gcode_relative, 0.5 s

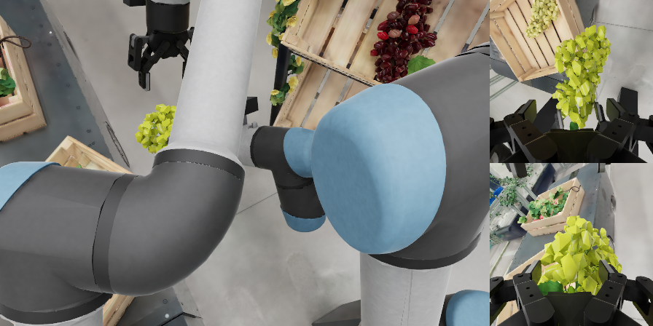R 544 -26 863, 70 50 -52, 20 -83 -53, 69. L 632 -36 937, -38 36 -85, 8 -90 -42, 85. Camera 168 49 1566, 35 -19 -92, -49 -87 0

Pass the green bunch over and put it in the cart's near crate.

T1 G91 G1 X0.2 Y-0.2 Z0.9 A0.0 B0.0 C0.0 S30.4
T2 G91 G1 X0.0 Y0.5 Z-0.3 A0.0 B0.0 C0.0 S85.0
